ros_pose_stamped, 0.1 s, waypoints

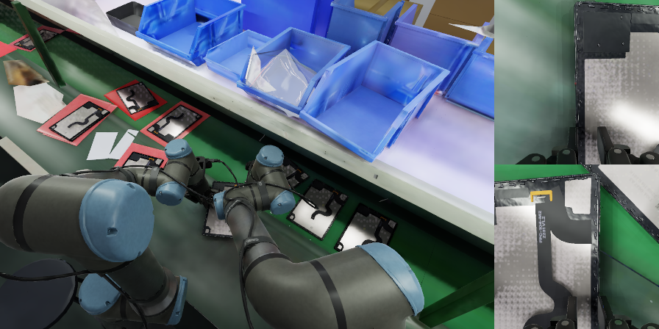R 487 212 34, -12 20 -97, 50 -83 -23, 21. L 413 330 32, 11 -20 -97, 50 -83 23, 21. Camera 51 -115 975, 50 37 -78, 59 -80 0
right_pose: {position: {x: 0.4865, y: 0.2116, z: 0.0336}, orientation: {x: -0.957, y: -0.265, z: 0.030, w: 0.112}}
right_gripper: {position: 0.0215}
left_pose: {position: {x: 0.4132, y: 0.3303, z: 0.0321}, orientation: {x: 0.957, y: 0.265, z: 0.028, w: 0.110}}
left_gripper: {position: 0.0206}

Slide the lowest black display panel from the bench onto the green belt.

right_pose: {position: {x: 0.4984, y: 0.2210, z: 0.0336}, orientation: {x: -0.963, y: -0.244, z: 0.027, w: 0.114}}
right_gripper: {position: 0.0199}
left_pose: {position: {x: 0.4353, y: 0.3411, z: 0.0324}, orientation: {x: 0.963, y: 0.243, z: 0.030, w: 0.111}}
left_gripper: {position: 0.0199}
